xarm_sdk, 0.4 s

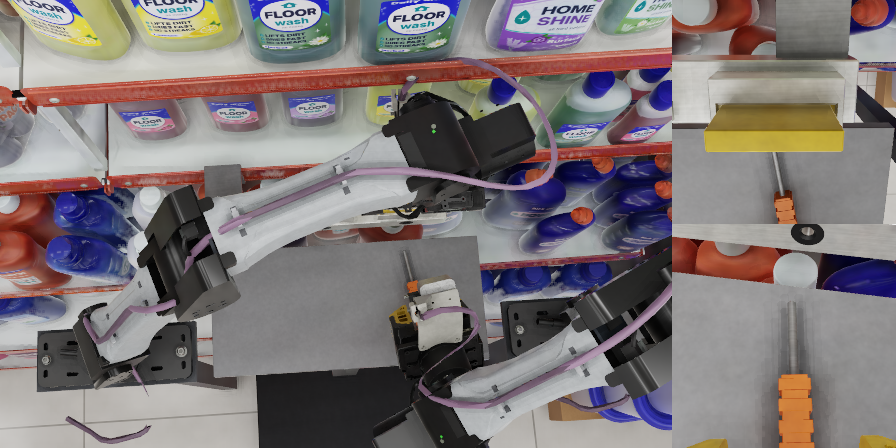R 29 -94 66, 74 12 -66, 17 -99 1, 40. L 161 -89 167, 14 -2 -99, 1 -100 2, 85. Camera -84 22 1116, 22 -1 -98, -6 -100 0
right.set_servo_cartesian([29.3, -94.3, 66.2, 179.1, -48.9, 10.3])
right.set_gripper_position(362)
left.set_servo_cartesian([161.1, -88.9, 166.8, 178.6, -7.9, 0.5])
left.set_gripper_position(769)

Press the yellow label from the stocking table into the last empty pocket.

right.set_servo_cartesian([29.4, -94.4, 66.2, 179.0, -48.9, 10.4])
right.set_gripper_position(363)
left.set_servo_cartesian([149.9, -84.2, 166.8, 180.6, -7.4, -0.2])
left.set_gripper_position(775)
